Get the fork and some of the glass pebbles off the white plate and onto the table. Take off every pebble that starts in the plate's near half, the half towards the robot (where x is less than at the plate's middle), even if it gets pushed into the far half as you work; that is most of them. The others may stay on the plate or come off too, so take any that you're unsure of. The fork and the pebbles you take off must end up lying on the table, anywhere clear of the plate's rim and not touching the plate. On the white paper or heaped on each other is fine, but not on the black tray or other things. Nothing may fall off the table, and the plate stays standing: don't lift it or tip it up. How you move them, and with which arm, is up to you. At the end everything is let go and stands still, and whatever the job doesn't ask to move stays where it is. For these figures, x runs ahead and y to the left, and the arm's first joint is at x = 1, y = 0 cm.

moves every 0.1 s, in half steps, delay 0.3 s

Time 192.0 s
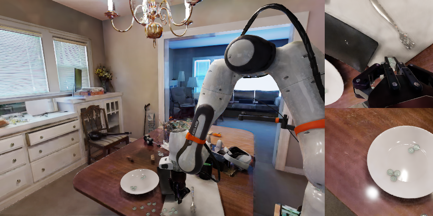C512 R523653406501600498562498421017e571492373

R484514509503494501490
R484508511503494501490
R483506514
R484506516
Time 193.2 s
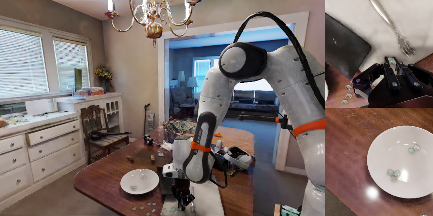C512 R525658404501600499567498426017e569495375

R492508506
R493508505
R493508505
R493500505501502502514
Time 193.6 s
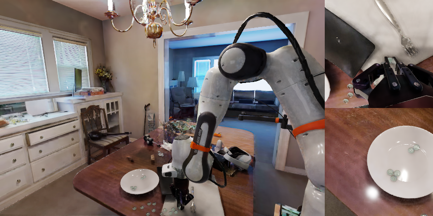C512 R524658406501600500568499427017e568495375

R493492505501502502507
R492458506501502502507
R493426505
R457406522500502500510
R428392540499502498510
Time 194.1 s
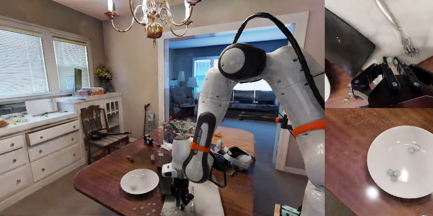C512 R523658406500600500568500427024e569495375

R396410557498502497507
R374434568
R364462570495502496500
R355486571493502497500
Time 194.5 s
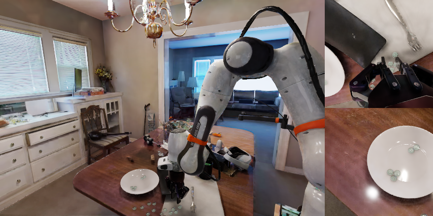C512 R514648412499600502568502426034e570493373

R349504570493502497500
R344514569491502497500
R340520572491502497500
R340522575492502498500
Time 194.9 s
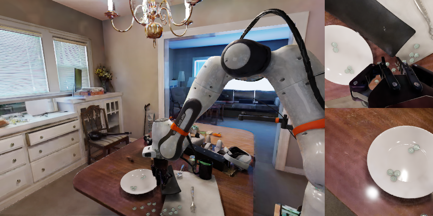C512 R495642423500600503568503427034e566498375

R364534563492502498500
R390546549492502498500
R430546529492502498500
R460540516492502498500
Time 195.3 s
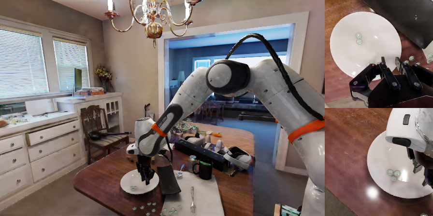C512 R474645434501600503568502427034e557512380

R479518508493502500500
R488500504493502500500
R492484498494502499500
R493478497494502499500
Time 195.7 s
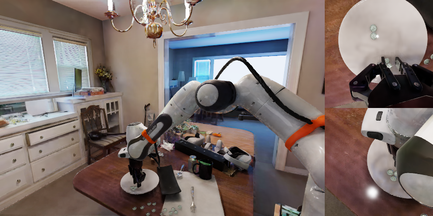C512 R467654438501600502568501427034e552524383

R495478493493502497500
R497480492493502497500
R499482491493502497500
R499484491493502497500
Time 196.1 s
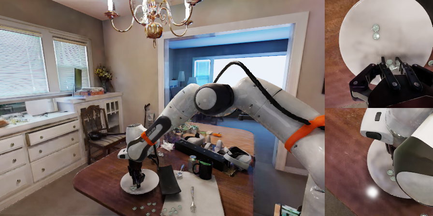C512 R466654439500600502568501426034e551526383

R499484491493502497500
R499484491494502499500
R499484491494502499500
R499484491494502499500
R497484492494502499500
R500484493494502499500
R500484493494502499500
R498484494494502499500
R497484492494502499500
R497484492494502499500
R497484492494502499500
R498484494494502499500
R498484494494502499500
R500484493494502499500
R500486493494502499500
R502486492494502499500
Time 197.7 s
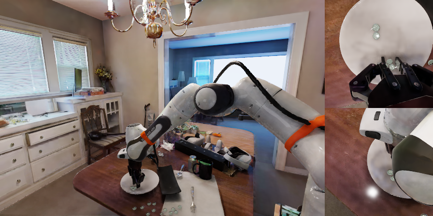C512 R466654438501600502568501426034e551526383

R502486492494500499500
R501492494
R501498494
R501502494
R501506494
R499506496
R498504497
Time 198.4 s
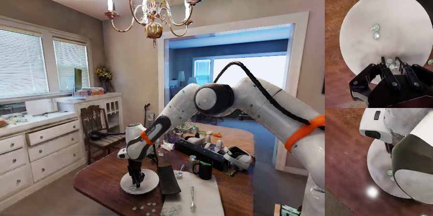C512 R466654438501600502568501426034e551526383

R498502497
R498500497
R499502496
R499504496
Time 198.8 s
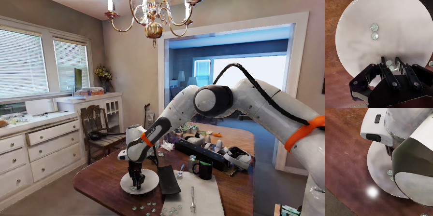C512 R466656438501600501568500426034e551527383

R499504496
R499504496
R499504496
R499504496
R499504496
R499504496
R499504496
R499504496
R499504496
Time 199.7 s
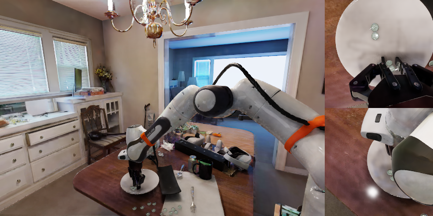C512 R466656438501600500567500426034e551527384

R499500496500502500466
R501496494500502500466
R501496494500502500469
R502496496500502500480
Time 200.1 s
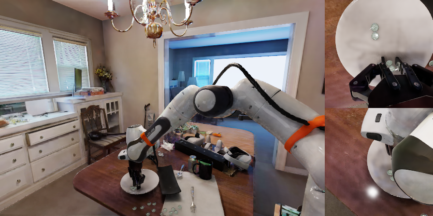C512 R466656438501600500567500426031e551527383

R504474495500508500483
R505450494500512500483
R537430462500532500483
R571414431500548500490
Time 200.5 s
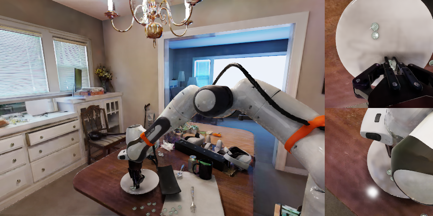C512 R466656438500600500567500426018e551526383

R606416397502560499490
R633426376502564499490
R650438365502568496490
R658448359503568498490
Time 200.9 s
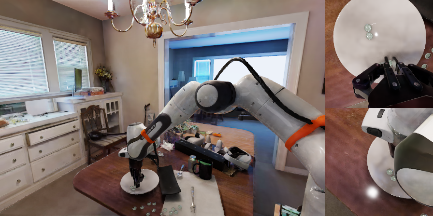C512 R469651433499600499553499415018e553519381

R658456359503568498490
R655460356503568501490
R652466358503568501490
R648472359503568501490
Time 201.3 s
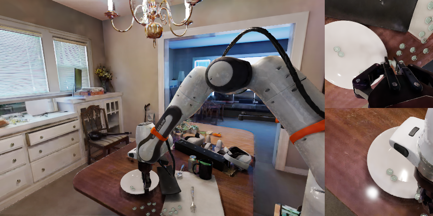C512 R486648416501600499522499403018e558502373

R632492374503568501490
R617512387504568502490
R579530421504566502490
R548542450502566503490
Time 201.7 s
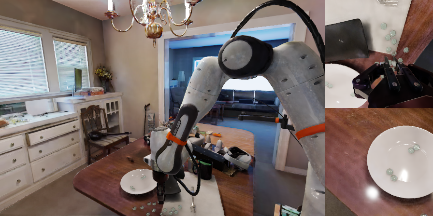C512 R505648398502600499489499401018e561492364

R521534474502546503490
R505530487502528503490
R502520492501514502490
R497510492501508502490
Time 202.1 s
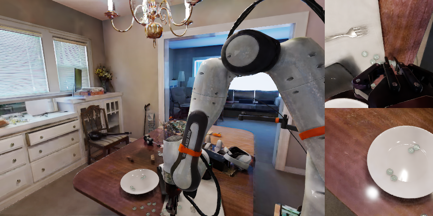C512 R515655389501600499459500409018e560491360

R493504493
R493502493
R492502491
R493504490
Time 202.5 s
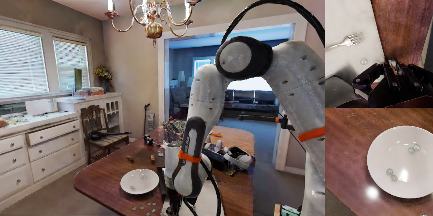C512 R516658389501600500454500411018e557494361

R492502491
R493502490
R493502490
R493502490
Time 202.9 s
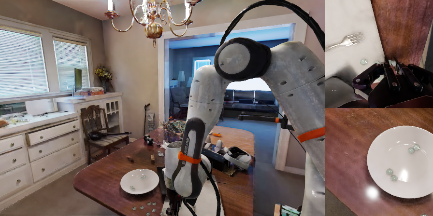C512 R516659389501600500454501411018e557494361

R493502490
R495502489
R496502491
R499502491
R500502493
R500502493
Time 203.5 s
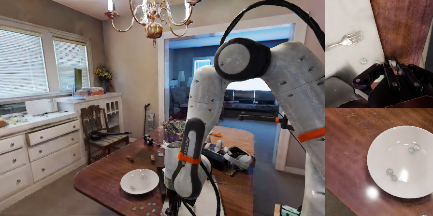C512 R515659389501600500453501412018e557495361

R500502493
R500502493
R500502493
R500502493
R500502493
R502502492
R503502493
R503502493
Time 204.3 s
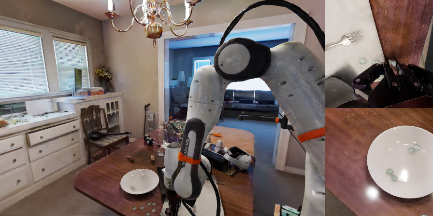C512 R515659389500600501453501412018e556495361

R503496493500498500514
R503490493500498500507
R501454494498498501507
R501420497
R469398529497500499526
R443386554494500499525
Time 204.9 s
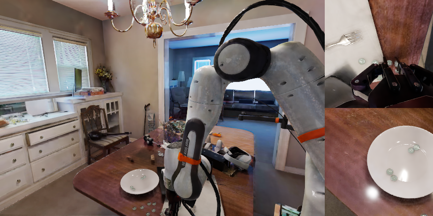C512 R515659389500600501453501412024e557494360

R412402583493500500522
R392428604493498500512
R383458615493498500500
R377482617492496498500
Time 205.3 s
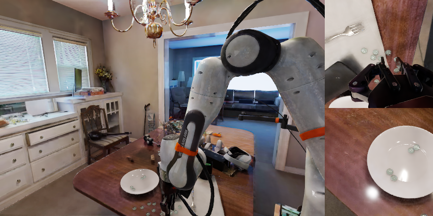C512 R507648394499600501452500412047e560491360

R371502619490496500500
R366512620490496500500
R364518623490496500500
R364518626490496500500
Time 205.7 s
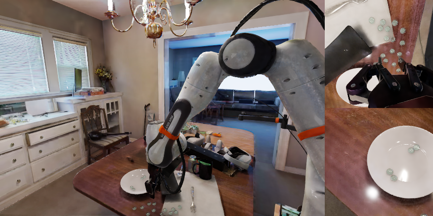C512 R489642411499600500452499412050e558495364

R383528608490496502500
R405538591490496502500
R440540561490496502500
R466534538491498501500
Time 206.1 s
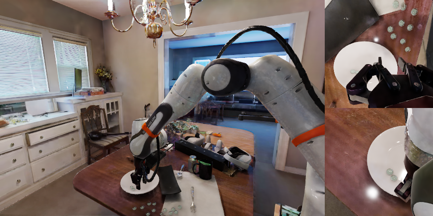C512 R471644426499600498452497412050e550510371

R484516523493498500500
R493498515493498500500
R498484511494496502500
R501478512494496502500
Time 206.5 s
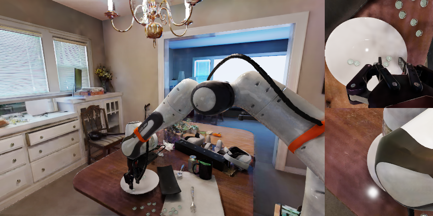C512 R464652433498600496452496412050e546522375

R504476509493498500500
R506478508493498500500
R506480508493498500500
R507480507494498499500
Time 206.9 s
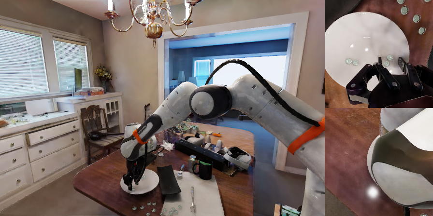C512 R463653433498600496452495412050e545524376

R507482507494496499500
R507482507494496499500
R507482507496496501500
R507482507496498501500
R507482507496498501500
R507482507496498501500
R507482507496498501500
R507482507496498501500
R507482507496496501500
R506484505
R506486501
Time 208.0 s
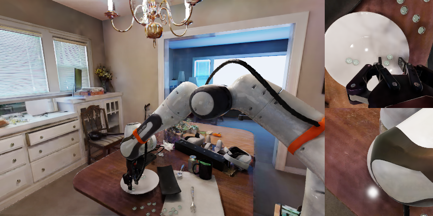C512 R463652433498600495452495412050e546524376

R503488498
R504490495
R504490495
R504490495
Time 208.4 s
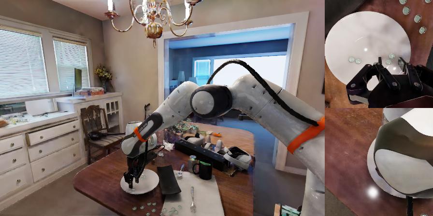C512 R463652435497600494453494412050e546524377

R504490495
R505490497
R503490498
R503492498
R503494498
R503496498
R503496498
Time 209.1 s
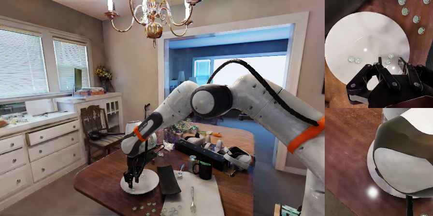C512 R463651434498600494454493412050e546524377

R503506498
R503514498
R503518498
R503522498
R504526499
R503526501
R503526501
R501524502
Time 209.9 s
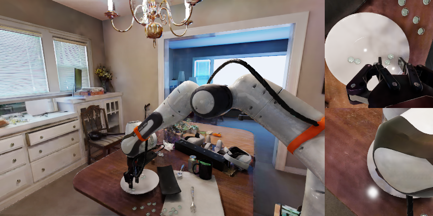C512 R464652434498600493454493412050e546524377

R499522503
R499522503
R498518504
R498516504
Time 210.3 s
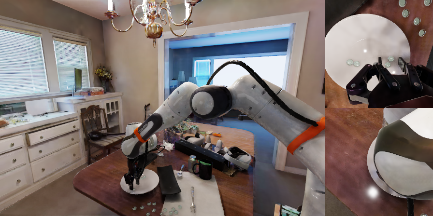C512 R464653433499600493454493412050e546525377

R496516505
R496514505
R496514505
R496514505
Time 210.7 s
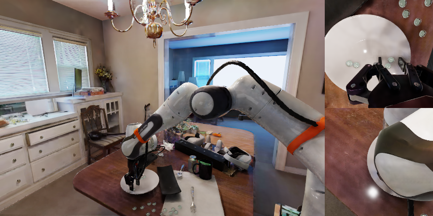C512 R465654433499600493454493412050e546525378

R496514505
R496514505
R496514505
R496512505
R498508504
R498504501
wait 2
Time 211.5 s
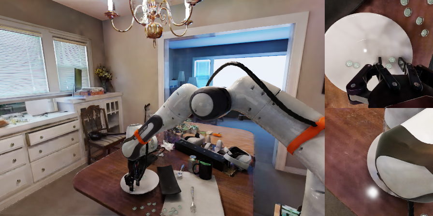C512 R464655434498600493454493412050e546526378

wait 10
R499502498501500502460
R499502498501500502460
R501502497500500500460
R504504495500500500464
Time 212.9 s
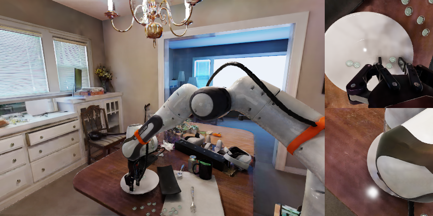C512 R464655434497600494454493412046e546526378

R505502497499500498475
R505502497499500498483
R508478494499500498483
R513454494499500498483
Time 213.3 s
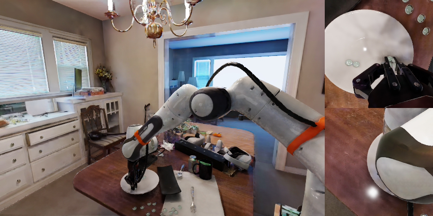C512 R463655434497600494454493412017e546526378

R553436468501500497490
R594420442
R636420418502500496490
R665424405
R684434397504502495490
